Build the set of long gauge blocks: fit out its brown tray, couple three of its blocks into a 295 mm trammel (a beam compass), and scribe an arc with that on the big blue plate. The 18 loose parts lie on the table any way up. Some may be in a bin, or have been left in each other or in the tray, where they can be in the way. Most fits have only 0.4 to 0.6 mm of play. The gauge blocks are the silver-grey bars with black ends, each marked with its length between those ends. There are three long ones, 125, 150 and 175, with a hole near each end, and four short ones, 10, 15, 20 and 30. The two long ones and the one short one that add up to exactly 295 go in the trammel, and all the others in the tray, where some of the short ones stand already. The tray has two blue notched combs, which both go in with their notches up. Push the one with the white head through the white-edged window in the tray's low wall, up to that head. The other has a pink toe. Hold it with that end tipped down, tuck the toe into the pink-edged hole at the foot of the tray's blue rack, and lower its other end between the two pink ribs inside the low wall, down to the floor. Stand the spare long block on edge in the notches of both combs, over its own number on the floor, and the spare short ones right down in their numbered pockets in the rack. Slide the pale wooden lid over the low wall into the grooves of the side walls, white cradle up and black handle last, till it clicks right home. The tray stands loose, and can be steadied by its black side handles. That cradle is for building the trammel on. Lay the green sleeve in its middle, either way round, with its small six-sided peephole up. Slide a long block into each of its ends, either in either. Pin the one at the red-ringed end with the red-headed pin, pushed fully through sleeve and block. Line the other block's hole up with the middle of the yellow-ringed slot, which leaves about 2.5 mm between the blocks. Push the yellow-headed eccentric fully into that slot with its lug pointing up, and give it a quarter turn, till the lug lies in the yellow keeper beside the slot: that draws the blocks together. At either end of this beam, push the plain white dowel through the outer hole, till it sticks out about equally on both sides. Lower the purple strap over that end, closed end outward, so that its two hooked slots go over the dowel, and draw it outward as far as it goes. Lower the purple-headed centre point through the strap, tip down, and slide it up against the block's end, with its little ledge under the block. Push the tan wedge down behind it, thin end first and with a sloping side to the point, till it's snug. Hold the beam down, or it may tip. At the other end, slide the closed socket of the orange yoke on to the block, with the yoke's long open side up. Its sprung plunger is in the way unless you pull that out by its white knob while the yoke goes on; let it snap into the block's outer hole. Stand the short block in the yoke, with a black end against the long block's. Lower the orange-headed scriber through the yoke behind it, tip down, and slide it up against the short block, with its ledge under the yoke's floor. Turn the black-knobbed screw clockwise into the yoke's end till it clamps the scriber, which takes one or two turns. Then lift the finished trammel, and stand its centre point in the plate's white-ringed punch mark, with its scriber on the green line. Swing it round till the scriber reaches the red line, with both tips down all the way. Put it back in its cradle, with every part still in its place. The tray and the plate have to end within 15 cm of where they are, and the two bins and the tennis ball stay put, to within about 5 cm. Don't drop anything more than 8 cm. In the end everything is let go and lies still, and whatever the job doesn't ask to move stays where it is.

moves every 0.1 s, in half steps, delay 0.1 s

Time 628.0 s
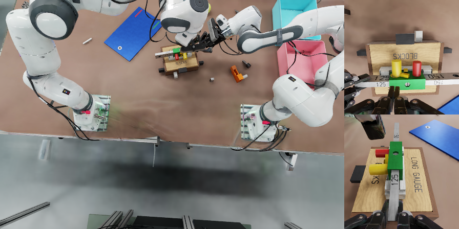C577 R542733401429570489482498598015e688648364 L525712391496598518402500482001e416610354

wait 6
R500504500
R500504500
R500504500
R500504500 L494520494500498500498
R500504500 L487536491
R500504500 L487538491
R500504500 L487546489498496498498
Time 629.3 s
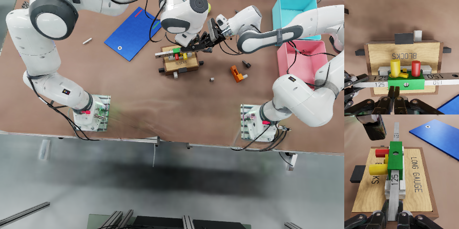C577 R542733401429570489482498598015e688648364 L524713391495598518402499482001e416610354

R500504500 L491546488
R500504500 L493546488498496496498
R500504500 L495540488
R500504500 L499538490
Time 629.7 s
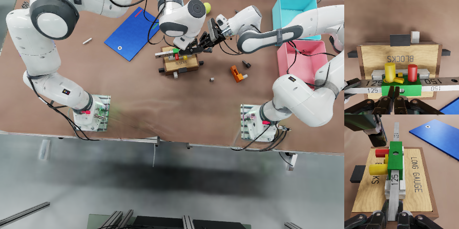C577 R542733401429570489482498598015e688648364 L522718390494598518402498480001e416610354

R500504500 L503534490
R500504500 L506534492
R500504500 L506536492498498494498
R500504500 L508538492498498494498
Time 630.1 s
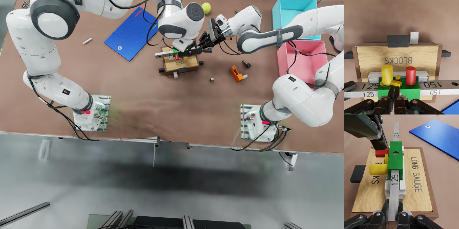C577 R542733401429570489482498598015e688648364 L521720390494598518402498480001e416610354

R500504500 L508536492498498494498
R500504500 L510530491
R500504500 L510524491
R500504500 L512520491
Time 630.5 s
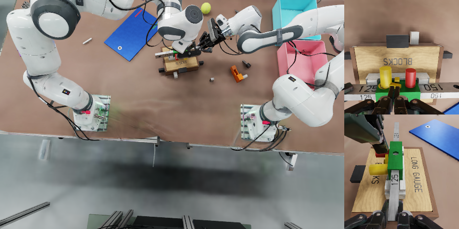C577 R542733401429570489482498598015e688647364 L521723390495598518402498480001e416611354

R500504500 L512520491
R500504500 L512520491
R500504500 L508518494
R500504500 L506514494
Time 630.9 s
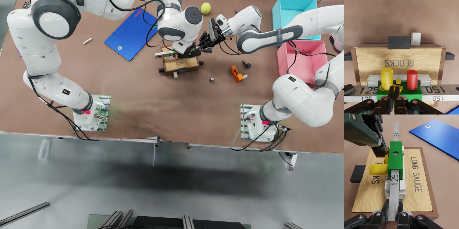C577 R542733401430570489482498598015e688647364 L521724389496598518402500479001e416611355

R500504500 L504506498
R500504500
R500504500 L500496502
R500504500 L500494502
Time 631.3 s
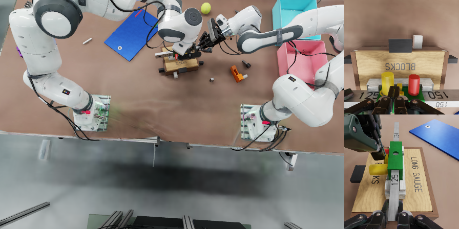C577 R542733401430570489482498598015e688647364 L522726389497598517402500479001e416612356

R500504500 L500494502
R500504500 L500494502
R500504500 L500494502
R500504500 L500494502
R500504500 L500494502
R500504500 L498496502
R500504500 L498496502
R500504500
R500504500 L498502500
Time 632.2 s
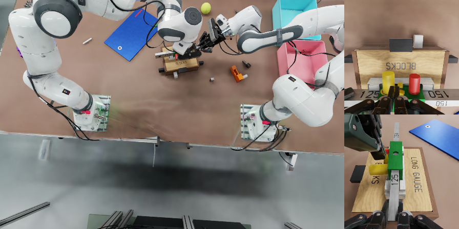C577 R542733401430570489482498598015e688647364 L522725389497598517402501479001e416612356

R500504500 L498508500
R500504500 L496512500
R500504500 L494516498
R500504500 L492522498
R500504500 L492526496
R500504500 L490528497
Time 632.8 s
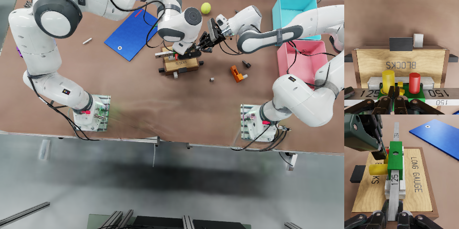C577 R542733401430570489482498598015e688647364 L522726389497598518402501479001e416612356

R500504500 L492530496
R500504500 L494532496
R500504500 L496532496
R500504500 L496532496
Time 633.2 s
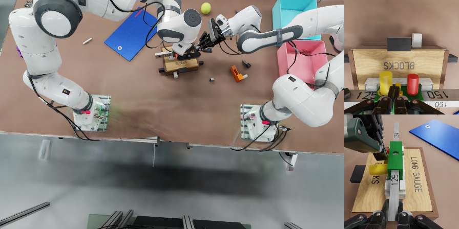C577 R542733401430570489482498598015e688647364 L521727389496598518402500479001e416612356

R500504500 L496532496
R500504500 L498528496
R500504500 L498524496
R500504500 L500520496
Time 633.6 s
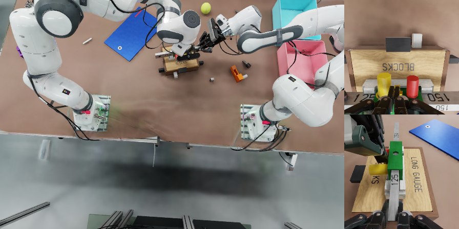C577 R542733401430570489482498598015e688647364 L521729389496598518402500479001e416612357

R500504500 L500518496
R500504500 L500518496
R500504500 L500518496
R500504500 L498518496
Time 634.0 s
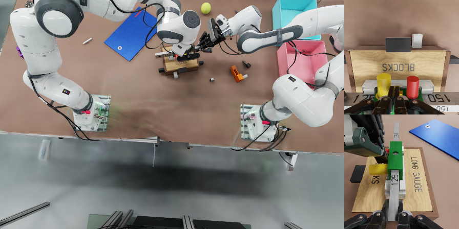C577 R542733401430570489482498598015e688647364 L521729389497598518402500479001e416613357

R500504500 L500514496
R500504500 L498514496
R500504500 L498514496
R500504500 L498514496
R500504500 L498514496
R500504500 L498514496
R500504500 L498514496
R500504500 L498514496
R500504500 L498514496
R500504500 L498514496
R500504500 L498508494
R500504500 L500504494
R500504500 L500496494
R500504500 L500490494
R500504500 L502472494
R500504500 L502454494
R500504500 L504422496
R500504500 L504392498
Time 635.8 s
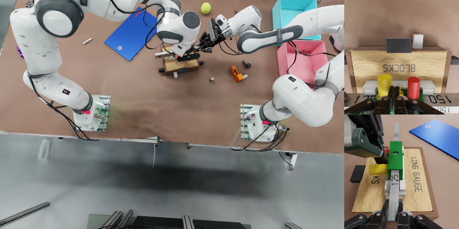C577 R542733401430570489482498598015e688647364 L522729389497598518402501479001e416612357

R500504500 L498402498
R500504500 L494424496
R500504500 L490452493494504504498
R500504500 L487472489492504504498
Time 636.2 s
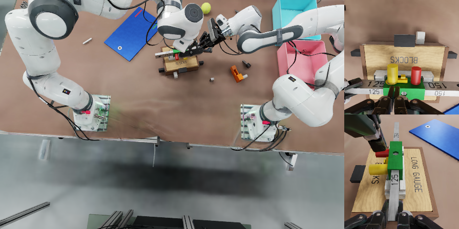C577 R542733401430570489482498598015e688647364 L523719390498598521403503478001e415610354

R500504500 L487480489490504505498
R500504500 L489480489492504504498
R500504500 L492480492494504504498
R500504500 L496482494
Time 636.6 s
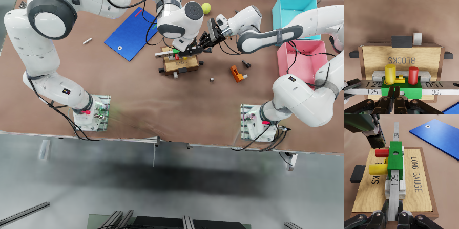C577 R542733401430570489482498598015e688647364 L522718389497598518402501479001e414609353

R500504500 L498486496
R500504500 L500494498
R500504500 L500500498
R500504500
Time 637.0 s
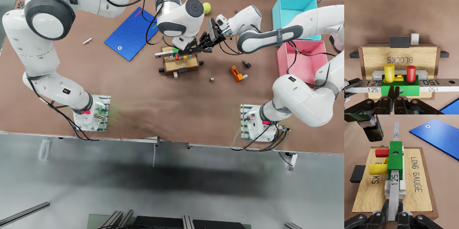C577 R542733401430570489482498598015e688647364 L522715389496598517402500480001e414608352

R500504500 L500504500
R500504500 L500504500
R500504500 L500504500
R500504500 L500504500
R500504500 L500504500
R500504500 L500504500
R500504500 L500504500
R500504500 L500504500
R500504500500500498526 L500504500
R500504500500500498526 L500504500
R500504500500500498526 L500504500
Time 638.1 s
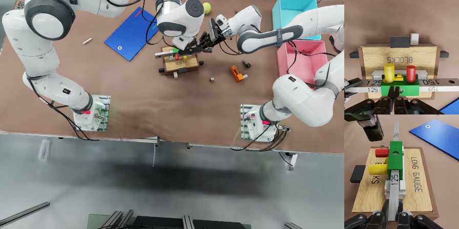C577 R542733401430570489482498598019e688647364 L522715389496598517402500480001e414608352

R502506498500498498516 L500504500
R504506498500498498505 L500504500
R506506498
R506506498
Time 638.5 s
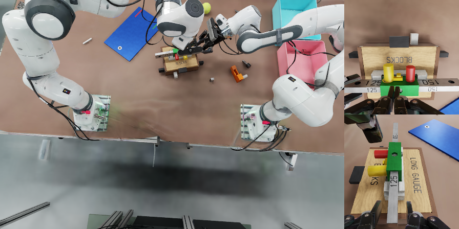C577 R541733401430570489483498598041e687647364 L521716389496598517402499480001e414608352

R506506498
R504504498
R504502498
hold
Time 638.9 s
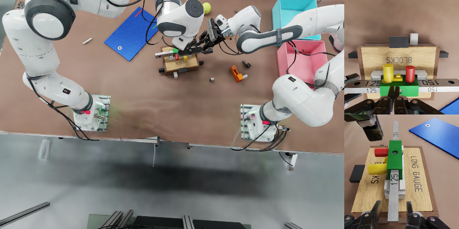C577 R542733401430571489483498598041e687647364 L521716389496598517402499480001e414608353

hold
hold
hold
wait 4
R512486501 L482480503500494498534
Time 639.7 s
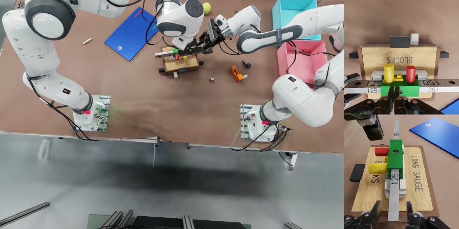C577 R542734401430571489482498598041e688647364 L522716389496598517402500480001e414608353

R522476505 L464460508500488496534
R530466504 L435466516500478496532
R532460500 L409474523502472496519
R532458494 L389488523504468496506
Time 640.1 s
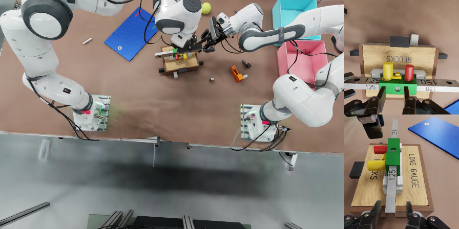C577 R545732403431572490482497598041e690647362 L519714390497599514403501474032e411607352

R521466485494498504500 L405494514504474498500
R509476479494498506500 L402500510506472498500
R497482476492498506500 L402504508506470498500
R488486475492498506500 L396506510504466498500
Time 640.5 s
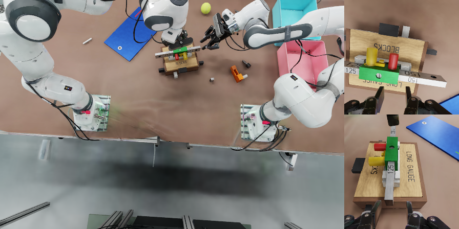C577 R550728405432573491482495598041e694646359 L507715394498599513407503463035e405602347

R487488477492498506500 L410502509506470498500
R487488479492500506500 L407502514506470500500
R489490483492500506500 L403502514506468498500
R491492488494500506500 L395504514506464498500
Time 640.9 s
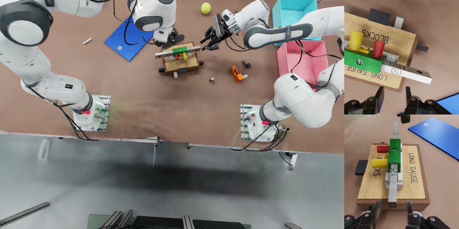C577 R549728403432572490482497598041e694646358 L496717397498599511413504451035e401598341

R496494494 L409502513506470500500
R498494500 L405502516506470500500
R498496500 L405502514506468500500
L397504516506466498500
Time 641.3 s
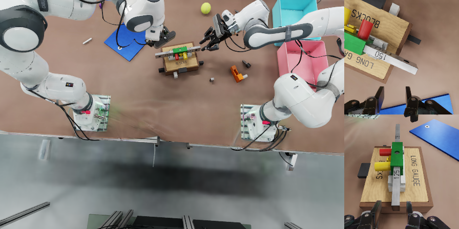C577 R548727402431571488482498598041e694646358 L484720400499600510421505439035e398596335

L411502513506472500500
L407502516506472500500
L405502516506472500500
L399504518504468500500
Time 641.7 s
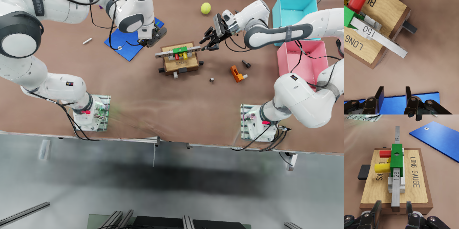C577 R548727402430570488482499598041e695648358 L473722402499600509431506428035e396594330

L413502513504474502500
L411502513504474502500
L409504513504474500500
L401506514504470500500
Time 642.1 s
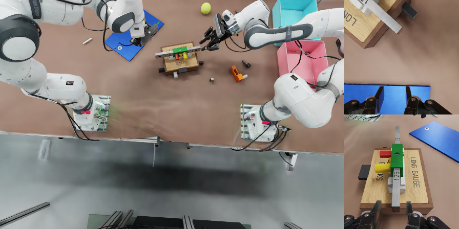C577 R548727401430570488482499598041e695648358 L461724406499600508442506419035e394593326

L415502511504476500500
L413502511504474500500
L411504511504474500500
L401506514502470500500
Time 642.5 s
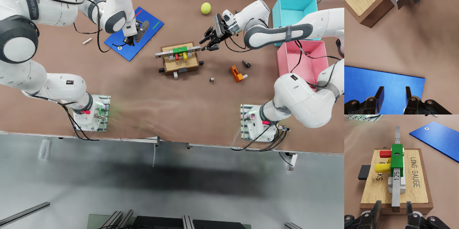C577 R548727401430570488482499598041e695648358 L449727409499600507453506412035e393593324

L416504509502476500500
L415504511502474500500
L415504511502474500500
L405506512502470500500
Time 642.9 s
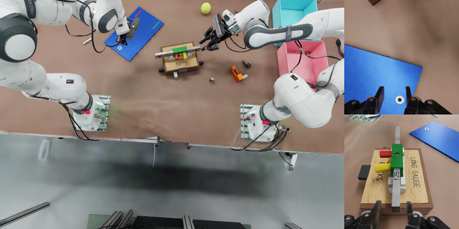C577 R548727401430570488482499598041e695648358 L437729412500600507466506406035e392593324

L420502507502474502500
L418504507502474502500
L416504507502472502500
L409506511500468500500
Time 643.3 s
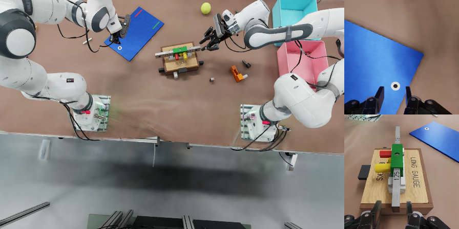C577 R548727401430570488482499598041e695648358 L425731415500600506477506403035e390593325

L424504507500472500500
L422506509500470500500
L422510509500468500500
L415514511500466500500
